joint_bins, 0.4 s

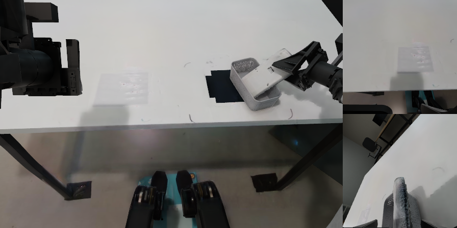R joints -22 122 83 14 -51 34, 535 -313 92, 82 50 -26, 13 -61 -78, 72. L joints 0 76 85 -51 -1 1, 340 254 230, 74 1 -67, 1 -100 -1, 74. Camera -14 28 614, 60 -1 -80, -1 -100 1

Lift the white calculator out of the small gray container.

128 129 130 126 126 128 0 128 128 128 128 128 128 255
